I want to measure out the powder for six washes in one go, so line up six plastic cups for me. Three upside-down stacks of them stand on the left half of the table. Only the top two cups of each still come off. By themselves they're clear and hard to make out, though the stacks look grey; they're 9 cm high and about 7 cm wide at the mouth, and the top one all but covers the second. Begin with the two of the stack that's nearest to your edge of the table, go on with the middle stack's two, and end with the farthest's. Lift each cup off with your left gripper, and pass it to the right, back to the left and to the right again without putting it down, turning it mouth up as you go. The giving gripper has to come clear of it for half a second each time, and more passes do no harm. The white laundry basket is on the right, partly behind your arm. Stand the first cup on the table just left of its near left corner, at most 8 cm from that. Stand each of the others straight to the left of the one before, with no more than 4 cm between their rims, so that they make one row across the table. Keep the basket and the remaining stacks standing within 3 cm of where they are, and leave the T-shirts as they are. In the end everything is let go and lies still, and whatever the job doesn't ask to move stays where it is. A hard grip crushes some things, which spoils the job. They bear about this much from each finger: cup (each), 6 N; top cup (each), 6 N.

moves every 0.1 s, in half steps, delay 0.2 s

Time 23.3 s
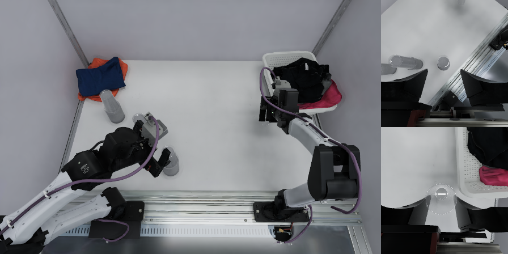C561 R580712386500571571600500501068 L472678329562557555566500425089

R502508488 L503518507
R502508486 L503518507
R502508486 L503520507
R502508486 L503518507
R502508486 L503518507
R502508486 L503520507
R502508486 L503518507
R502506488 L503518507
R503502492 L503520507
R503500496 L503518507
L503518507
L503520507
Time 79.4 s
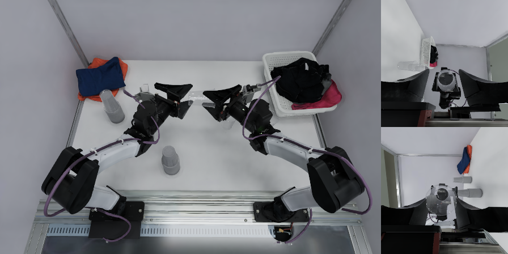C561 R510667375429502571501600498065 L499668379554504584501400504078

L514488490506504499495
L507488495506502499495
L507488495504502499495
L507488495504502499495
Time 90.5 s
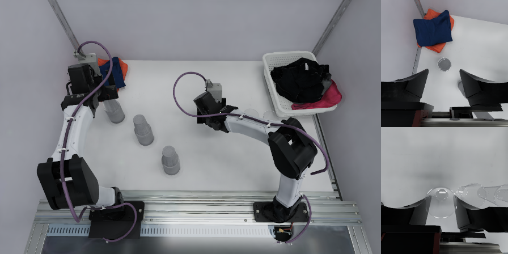C561 R518716385501571571600497500065 L411683392486559580599500517083

R497530508 L495582538500500498495
R496528509 L495578538500500500495
R497518508 L497550530502500500495
R497512504 L498526524504500501495
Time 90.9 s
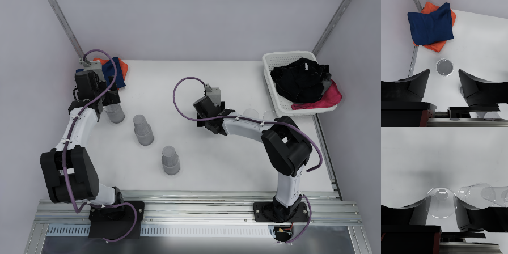C561 R518722385502571570600497501065 L410694394487560579599500517077

R500510500498498502514 L499510516502500498495
R500510498496498499513 L500508510502500498495
R500510498496498499510 L503512507498500498495
R498506500 L501514504498500500495
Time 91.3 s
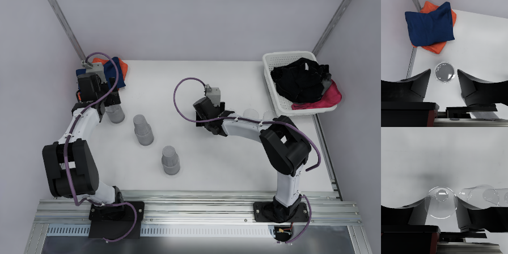C561 R518723386501570572600498501078 L409697397486558580599500517070

R498490500 L501516504496500497495
R498476500 L502516502496500497495
R498450498 L502516502496500497495
R496426497 L504518503496500497495
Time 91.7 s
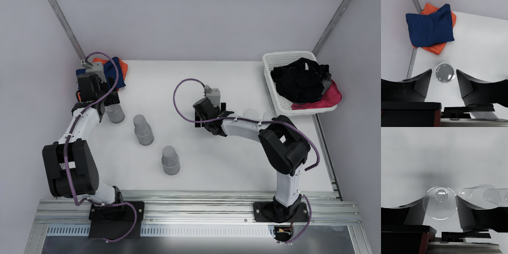C561 R518723386502570571600497501078 L409696397486557581599500517064

R494386501500500510500 L502518502496500497495
R489350504504500521500 L502518502496500497495
R491348503506502544511 L502518502494500497495
R494364499507502564511 L502518500494500497495
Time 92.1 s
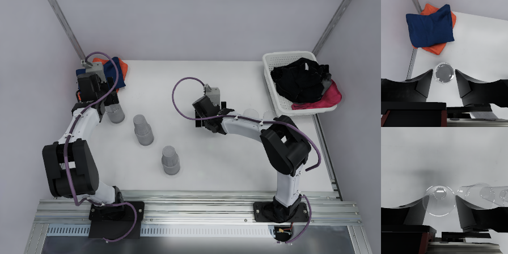C561 R518717386503572570600495501078 L409696398486557581599500517058

R497392495504504578508 L502518500494500497495
R494416489501502584500 L502518500494500497509
R482422489503500588500 L504504499
R471414493504498592500 L505490495
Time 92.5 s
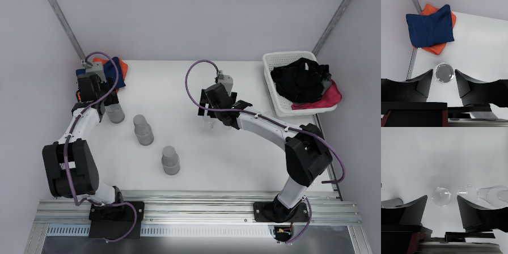C561 R521702387489568573598518498088 L409696398486557581599500517058

R468400496507498597500 L503466492
R470390499511498599500 L504442491
R474386497513498600500 L503412492
R474384495513498598500 L503388494
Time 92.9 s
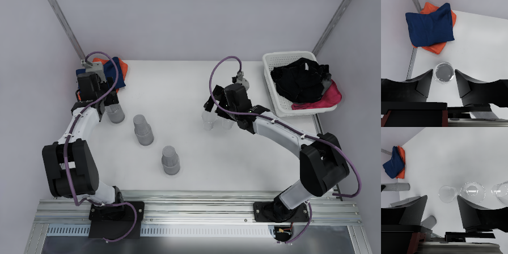C561 R522697386466559573583556493088 L409695397486559579599500517058

R476378496515496598500 L514364492
R478372496517496599500 L523354484499500494500
R483370493517496599500 L568384470499502471500
R489366492519496599500 L610420455497504451500
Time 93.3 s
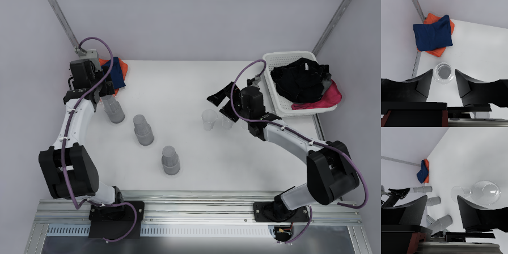C561 R522690386453544577558581490088 L409680399486557581599500517058

R494360489520494591500 L650470444495508428500
R500354488520494581500 L668492445495510416500
R496374487518492558500 L671496455498508408500
R495402485515490539500 L669504461499508404500
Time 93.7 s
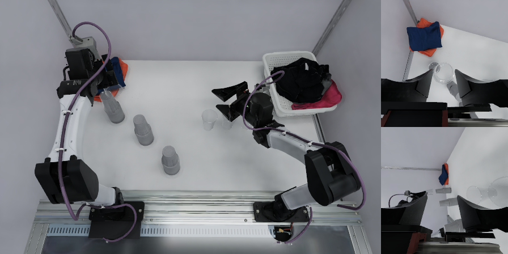C561 R522681387444521580523597490088 L422666395497556583597482515058

R493430482512490524500 L670496469503508403500
R495446483511490516500 L671486474507508402500
R495454483510492512500 L672472472511506402500
R497458483508492510500 L669460473514506401500
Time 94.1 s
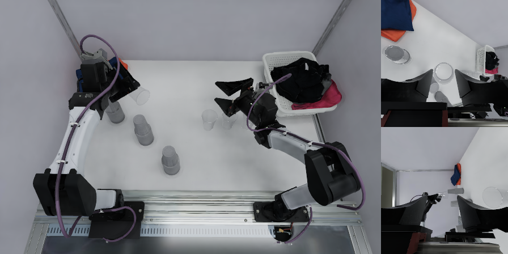C561 R522673388442508581506600494088 L448671387525553581580441513058

R497460483508492510500 L667452475516506401500
R497462483509492508500 L662448478518504400500
R497462483509492508500 L658444479518504400500
R497462483509492508500 L652440480518500400500
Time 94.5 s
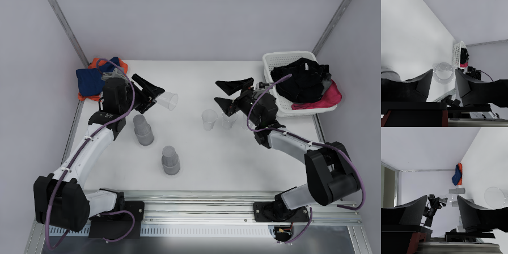C561 R522672388442508581505600494088 L473674381548535580549413509058

R497462483509492508500 L638438488515496415500
R497460483509492508500 L623444492512494433500
R497460483509492508500 L575444499510492453500
R497460485509492508500 L531448508510490467500
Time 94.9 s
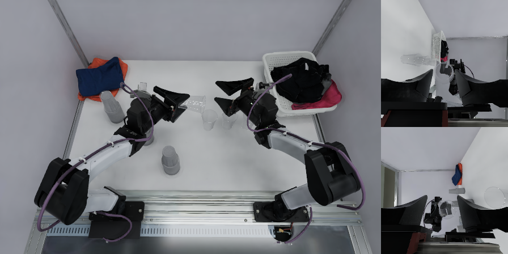C561 R522672388442508581505600494088 L498673376560513579515401506058

R497460485509492508500 L502462513508490479500
R497460483509492508500 L496478513504492489500
R497460485509492508500 L499492508501496494500
R497460483509492508500 L501500506
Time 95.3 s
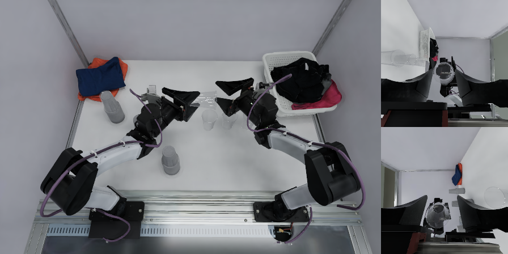C561 R522672388442508581505600494088 L502667376559502581502400501058

R497460485509492508500 L503502505
R497460485509492508500 L503502505
R497460485509492508500 L503502505
R497460485509492508500 L504502503
R497460485509492508500 L504502503
R497462485509492508500 L503504505
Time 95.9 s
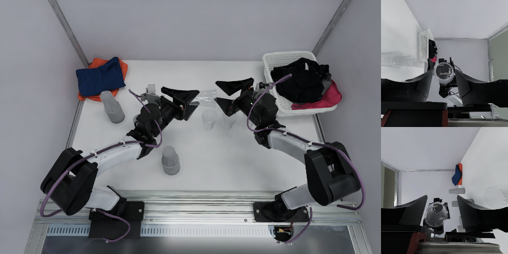C561 R522672387442507581505600494088 L502666376558502581502400500058

R498470489507494505500 L504504503
R497484495504496503500 L504502503
R498494498 L504504503
L504504503
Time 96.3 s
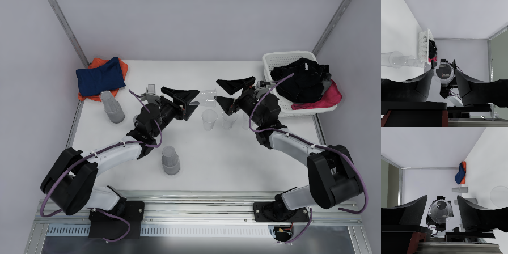C561 R522668386440503580502600498088 L502666376558501582502400500058

L504504503
R496496491500496500500 L505506505497500495500
R491494480500494500500 L507508507495498495500
R473496469500488502500 L507508507495498495500
R454502459498484500500 L507510505494500497500
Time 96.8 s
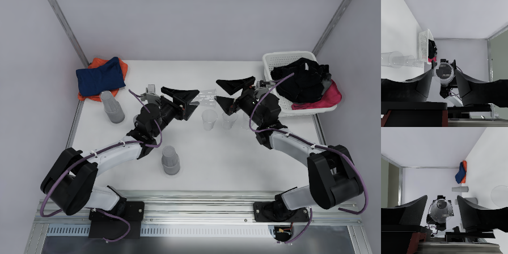C561 R522667385439502579501600499088 L502666376558501582501400500058

R445512456496482499500 L505508505
R439514455496480499500 L505506505
R454516463496484499495 L506504503498500500500
R464514471496488499495 L504504501500502500500
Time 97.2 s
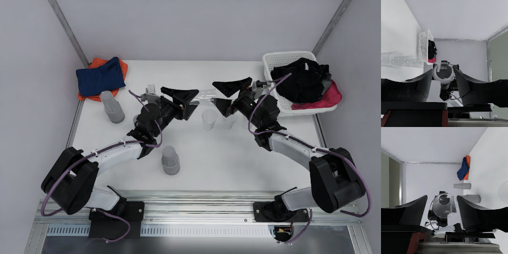C561 R516665380433501574501600499088 L502666376557501582501400501058

R477514482496492497495 L504502499
R484512487498494498495 L504504501
R489512492498496498495 L504504501
R489512492498496498495 L504504501
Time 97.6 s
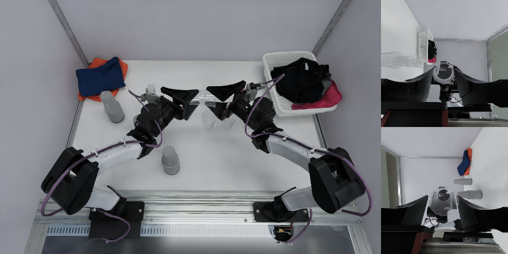C561 R513666377430501572501600499082 L502666376557501582501400501058

R489512492498498498495 L504504501
R489512492498496498495 L504504501
R491510494498498498495 L504506501
R492508497498498498495 L504506501
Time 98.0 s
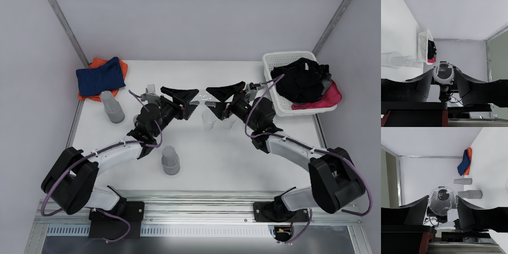C561 R512666377430501571501600499076 L502666376557501582500400501058

R494508497498498498495 L504506501
R494508497498498498495 L504508501
R492508497498498498495 L504510501
R494508497498498498495 L504510501
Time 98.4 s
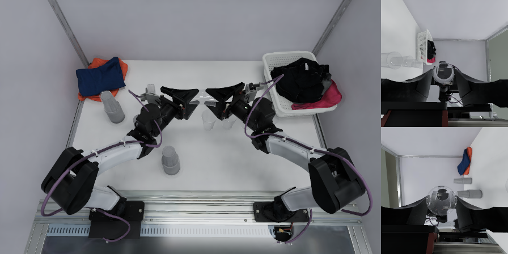C561 R512666377430501571501600499070 L502666376557500582500400500058

R494508497498498498495 L504510501
R494508497498498498495 L504510501
R492508497498498498509 L502510502498500502532
R494508497 L499510504498500502532
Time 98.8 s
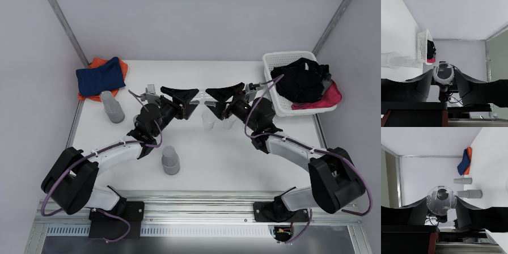C561 R512666377430501571501600499069 L502666376557500582500400500058

R494508497 L490510512498496502523
R494508497 L482510521498492502500
R494508497 L466510532498488502500
R494508497 L456510541498484502500
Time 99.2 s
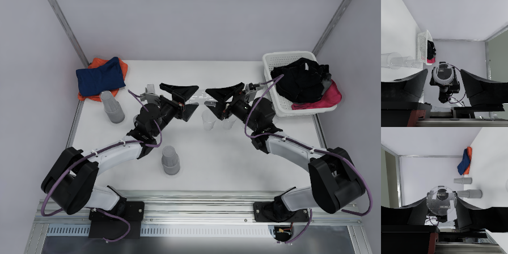C561 R512666377430501571501600499070 L500666378556500583500400500089

R494508497 L454510541498484502500
R496508499 L459510535498486502500
R500508502 L480510521498492502495
R502508502 L496510511498496502495
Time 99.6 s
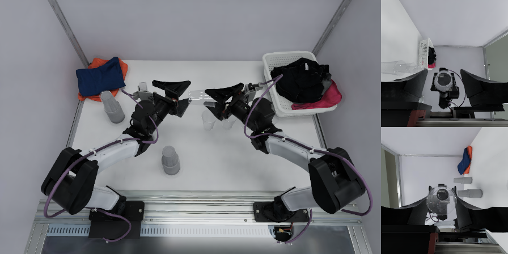C561 R511666376429501571501600499070 L493666383549500587500400500089

R502508502 L519510495498504502495
R500508502 L531510485498508502495
R502508502 L550510472498514502495
R502508502 L566510459498520502495
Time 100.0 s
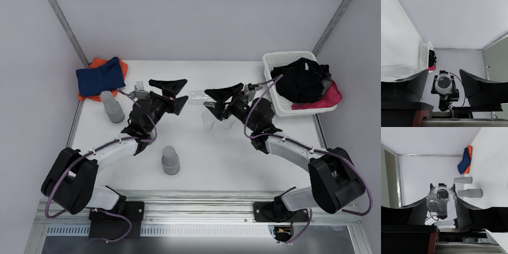C561 R511666376429501571501600499070 L492666384548500588500400500083

R502508502 L562510460498518502495
R500508502 L553510465498516502495
R502508502 L534510480498510502495
R502508502 L520508491498506502495
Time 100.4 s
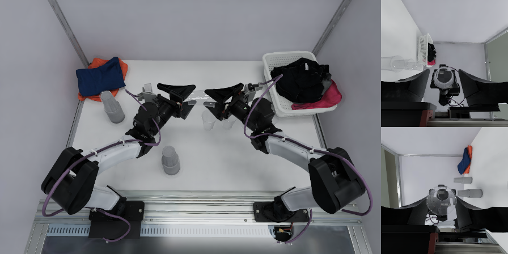C561 R511666376429501571501600499070 L501666377556500583500400500076

R502508502 L513508498498502502495
R500508502 L510508500498502502495
R502508502 L510508500498502502495
R500508502 L510508500498502502495
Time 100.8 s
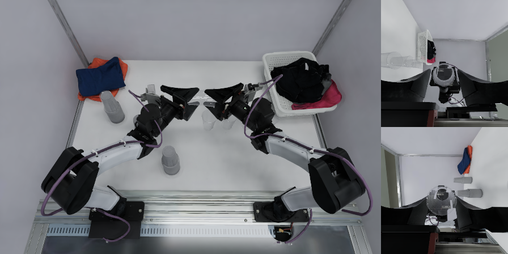C561 R511666376429501571501600499070 L502666376557500582500400500070

R502508502 L510508500498502502495
R500508502 L510508500498502502495
R502508502 L510508500498502502495
R500506502 L508504499498502502495
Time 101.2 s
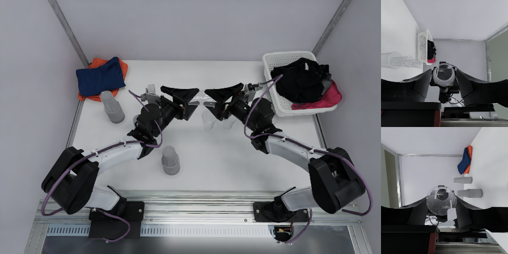C561 R511666376429502571501600499070 L502666377557501582500400501064

L506502499500502502495
L504502499500502502495
L504500501500502502495
L504500499500502502495
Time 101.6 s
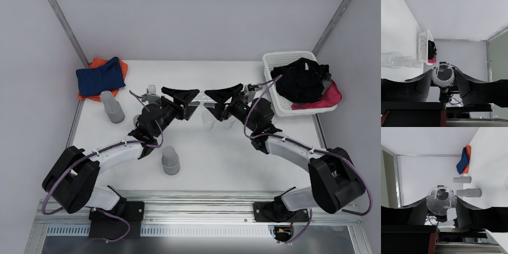C561 R511667376429503571502600497070 L502667377557501582500400501059

L504500501500502500495
R503498505502502500520 L504500501500502500509
R508498510502504500520 L504500499
R519498518502508500515 L504500499
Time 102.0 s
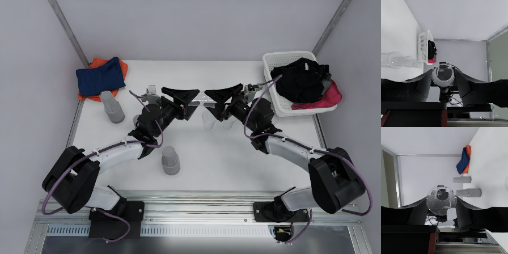C561 R511667376429503571502600497074 L502667377557501582500400501059

R530498526502510500500 L504496499
R548500537502516500500 L504496499
R565500548502522500500 L504496499
R565500548502522500500 L504496499
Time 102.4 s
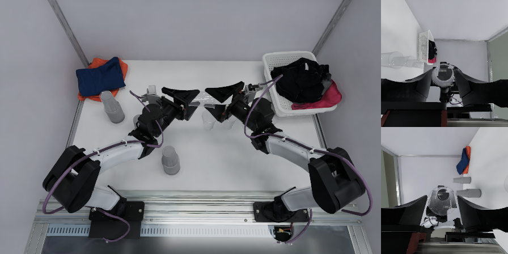C561 R513667378431503572502600498089 L502667377557502582501400501059

R558500541502518500500 L504494499
R538502527500512500500 L502494498
R520502516500506500500 L502494498
R494502499500500500500 L502494498
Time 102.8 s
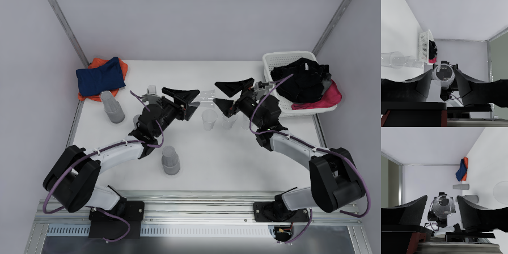C561 R521667383437502578501600498089 L502668377557502582501400502059

R478502488500494500500 L502494498
R460502475500488500495 L502494498
R442502461500482500495 L502492498
R444502462500484500495 L502492498
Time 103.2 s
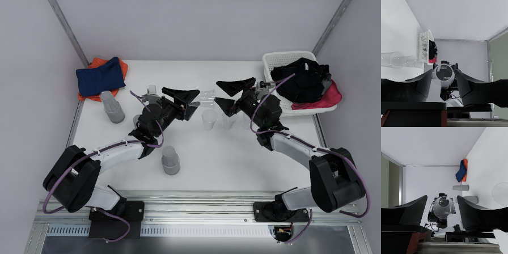C561 R520667382436502577501600498088 L502668377557502582501400502059

R455502468500486500495 L502494498
R477502484500494500495 L502494498
R491502494500498500495 L502494498
R498502500500500500495 L502494498
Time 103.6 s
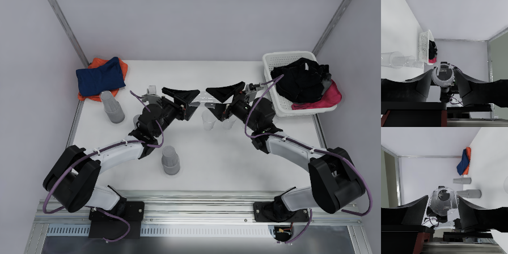C561 R512667376429502571501600498081 L502668377557502582501400502059

R498502502500500500495 L502494498
R498502502500500500495 L502496498
R498502502500500500495
R498502502500500500495
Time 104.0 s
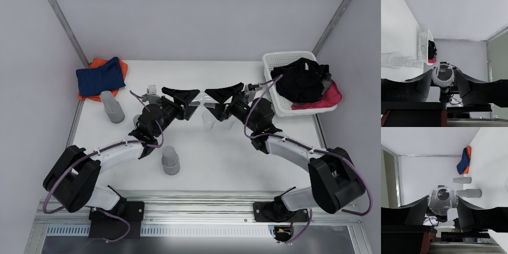C561 R511667376429502571502600498075 L502667377557501582500400501059

R498502502500500500495
R498500500500500502495
R500498500500500502495
R500498500500500502495
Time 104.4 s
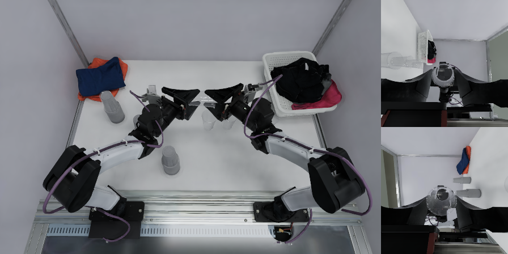C561 R511667376429503571502600498070 L502667377557500582500400501059

R500498500500500502495
R500498500500500502509
L500500502498500502531
L495500505498498502531
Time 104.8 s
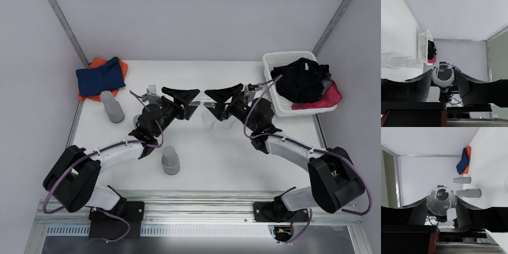C561 R511667376429503571502600498069 L502667377557500582500400501059

L481500515500494502523
L469494527502488498500
L440490538504488499500
L417488546504490499500
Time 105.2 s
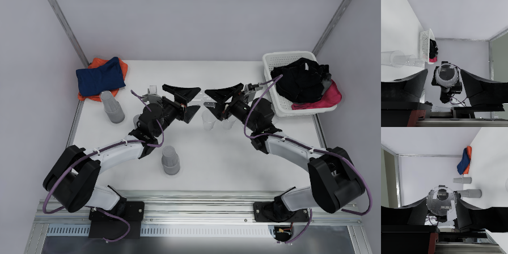C561 R511667376429502571501600499069 L503668377558504582502400503089

R491508504498500498500 L389488543503492515500
R482510509499500494500 L375488528500494533500
R471518517500500478500 L374484510501498553500
R463516526502502464500 L378476499500502567500
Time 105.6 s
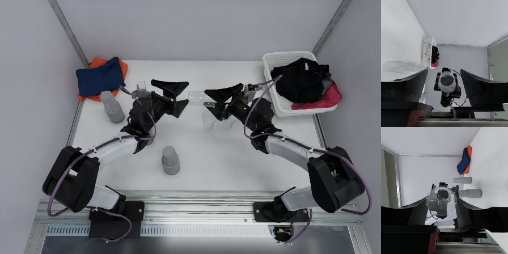C561 R510668376429503570502600497069 L487670385551509585507400506089

R459516535506504444500 L382492491496504579500
R461524538506504430500 L380520487489502585500
R467550537505506418500 L377542484482500588500
R474574532500506411500 L373548483480500590500
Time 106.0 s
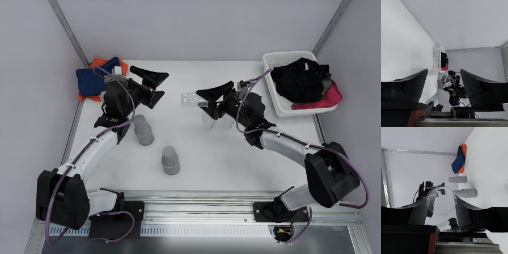C561 R504669378428512569515599499069 L470661387546518587532405503089

R485592528498508406500 L369542483482500590500
R492596523497506404500 L367534484484498591500
R502592521499506402500 L364540488484498591500
R509586518501506405500 L357544491482494590500
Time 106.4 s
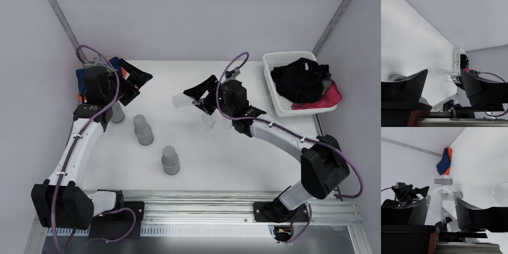C561 R496676382437534569548588501069 L452662387533539586565425509089

R518582513501506405500 L353544494482492592500
R525582510501506405500 L348540497483492593500
R531580510501506403500 L351550506486492591500
R537576507503506403500 L351560514488492587500
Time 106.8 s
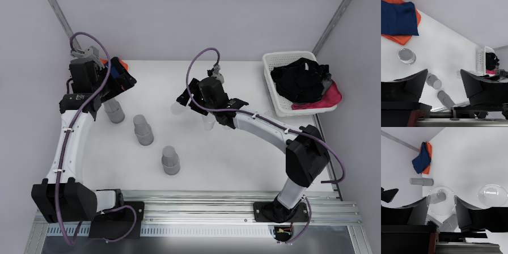C561 R491689385458558569582558501069 L432665386511555583591461513089

R544574506505506401500 L376580523490492565500
R546570504506506399500 L401596531494494546500
R548578505506504422500 L432578527497494528500
R548586505504504444500 L455544522503494519500
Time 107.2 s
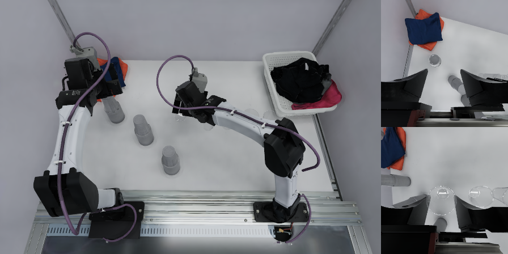C561 R490700385480569570596526502069 L418672388494560580598490515089

R552558503502506464500 L469506517508494514500
R544530506504506476500 L473492513512494510500
R531506510505506485500 L476498508509494508500
R529500507504506491500 L477500504507494507500
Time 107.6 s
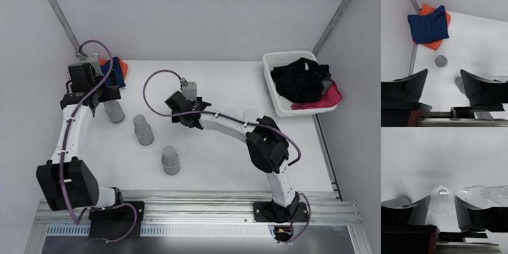C561 R493713384497572570600502503069 L414680390491561578599497514089

R530500505502504490500 L477504502505492507500
R530502505502504490500 L478504500503492507500
R528498505502504490500 L480506500503492507500
R527496507502504490500 L480506500503492505500
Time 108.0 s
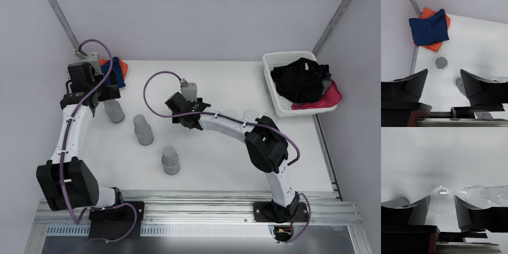C561 R493714384497571570600502502069 L413680391491560579599497514089

R527494507502504490500 L480506500503492505500
R528494505502504490500 L480506500503492505500
R528494505502504490500 L480506500503492505500
R528494505502504490500 L480506500503492505500
R528494505502504490500 L482504499503492505500
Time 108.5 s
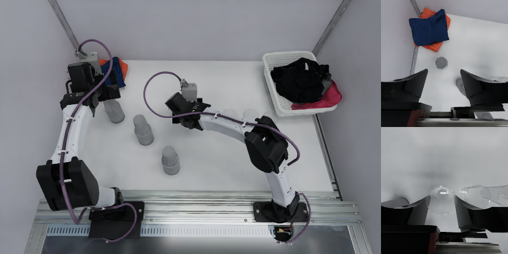C561 R493714384497571570600502502069 L413680391490560579599498514089

R528494505502504490500 L486500500501494504500
R526496505502504490500 L492496501
R522496502501504492500 L496494501
R518494501501502494500 L496494501
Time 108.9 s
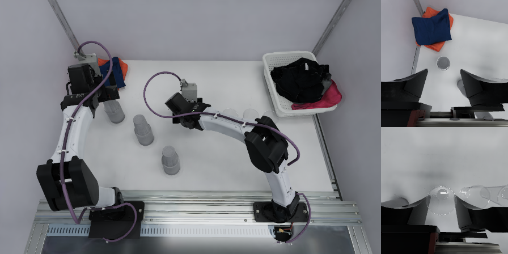C561 R494714385498571571600501502069 L411681390487560579599499517089

R514496500 L498494502
R512494500 L498494502
R512492502 L498494500
R512492500 L498494500
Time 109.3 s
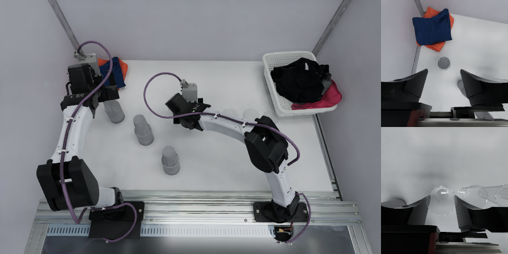C561 R495714385499571571600499502069 L411681390487560579599499517089

R510492500 L498494500
R510492502 L498494500
R510490502 L498494500
R510490502 L498494502
R510490502 L498494500
R510490502 L498494500
R511498506 L499506504502500500495
R515506509 L498518510502500500495
R516518511 L497542518502500500495
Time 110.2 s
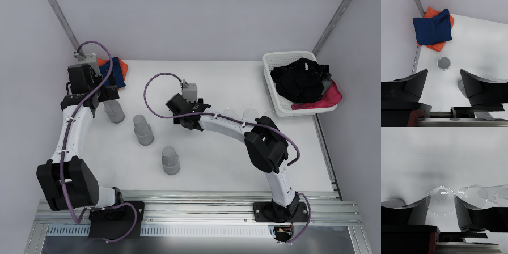C561 R495714385500571571600499502069 L411681391487560579599500517088

R514528515 L494562523500500500495
R508530514 L495578530500500500495
R500534512 L494586535500500500495
R498528510 L494582535500500500495
